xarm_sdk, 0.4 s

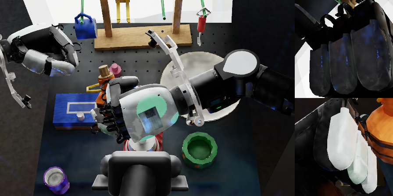R 352 66 210, 40 55 -73, 61 -76 -24, 62, tips 19 111 78, 23 26 87, 22 75 6, 41 72 -3, 58 70 -12. L 460 161 174, -36 -89 28, 86 -43 -27, 0, tips 28 -84 73, 29 -62 78, 13 -78 8, 31 -76 -3, 47 -74 -13. Camera 3 0 859, 48 1 -87, 0 -100 -1
right.set_servo_cartesian([352.3, 65.9, 210.2, -162.1, -39.8, 27.1])
right.set_gripper_position(545)
right.move_thumb(19.4, 110.9, 77.9)
right.move_index(23.4, 25.9, 86.9)
right.move_middle(22.0, 75.0, 6.2)
right.move_ring(40.8, 71.8, -3.4)
right.move_little(58.2, 70.2, -12.3)
left.set_servo_cartesian([459.8, 161.0, 174.3, -44.1, 67.4, -158.5])
left.set_gripper_position(0)
left.move_thumb(28.5, -84.0, 72.9)
left.move_index(29.2, -61.8, 77.7)
left.move_middle(13.3, -78.3, 7.6)
left.move_ring(31.4, -75.9, -3.4)
left.move_little(46.8, -74.3, -13.5)

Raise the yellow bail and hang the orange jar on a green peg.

right.set_servo_cartesian([366.5, 71.7, 209.8, -163.7, -54.3, 22.7])
right.set_gripper_position(407)
right.move_thumb(19.5, 111.1, 77.9)
right.move_index(23.4, 25.8, 86.9)
right.move_middle(22.1, 75.0, 6.3)
left.set_servo_cartesian([467.6, 164.0, 159.7, -43.0, 65.1, -153.8])
left.move_middle(13.3, -78.3, 7.7)
